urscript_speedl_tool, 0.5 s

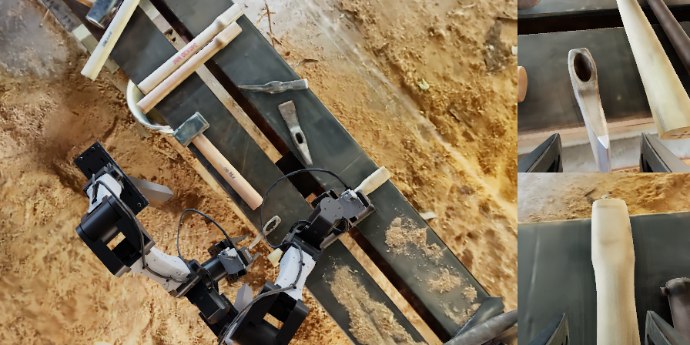R 226 1327 43, 62 62 48, 61 1 -79, 47. L -22 1325 -77, 76 44 48, 54 -1 -84, 50. Camera 1362, 0 100 8, 100 0 0

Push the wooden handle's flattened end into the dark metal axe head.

speedl(in_tool([0.000, 0.000, 0.024, 0.00, 0.00, 0.00]), a=5) # right
rq_move(130) # right
speedl(in_tool([-0.001, 0.001, 0.023, 0.00, 0.00, -0.01]), a=5) # left
rq_move(122) # left
